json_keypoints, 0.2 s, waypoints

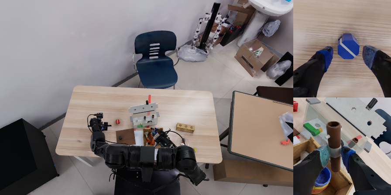R 254 -26 145, 76 62 -20, 63 -63 46, 16. L 291 362 27, 17 1 -98, 7 -100 0, 43. Camera -176 15 1324, 50 2 -86, 4 -100 1
{"right": {"points": [163.2, -99.9, 169.2, 242.8, -14.2, 137.0, 265.8, -36.9, 153.6]}, "left": {"points": [270.0, 360.7, 145.7, 292.9, 330.7, 27.4, 288.6, 393.9, 27.5]}}

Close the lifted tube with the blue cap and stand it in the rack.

{"right": {"points": [163.2, -99.9, 169.2, 247.1, -18.3, 140.1, 261.5, -32.6, 150.6]}, "left": {"points": [270.5, 360.9, 144.5, 292.9, 332.0, 26.2, 289.3, 393.5, 26.5]}}
